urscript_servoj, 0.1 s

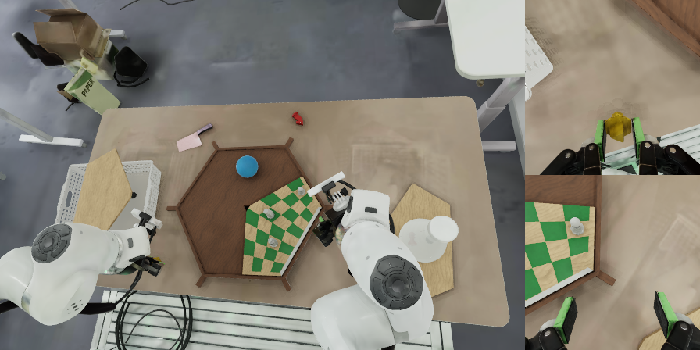R joints 19 -17 4 -157 2 173 -18, 482 -224 105, 50 20 -84, 58 -80 16, 82. L joints -18 -25 -6 -158 -3 134 0, 330 260 49, 0 0 -100, -34 -94 0, 29. Camera 296 -200 853, 33 21 -92, 8 -98 -19
servoj([0.3282, -0.2880, 0.0650, -2.7362, 0.0371, 3.0195, -0.3060]) # right
rq_move(0) # right
servoj([-0.3149, -0.4309, -0.1087, -2.7627, -0.0578, 2.3376, 0.0049]) # left
rq_move(164) # left

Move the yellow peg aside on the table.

servoj([-0.3153, -0.4210, -0.1096, -2.7653, -0.0558, 2.3502, 0.0042]) # left
rq_move(255) # left
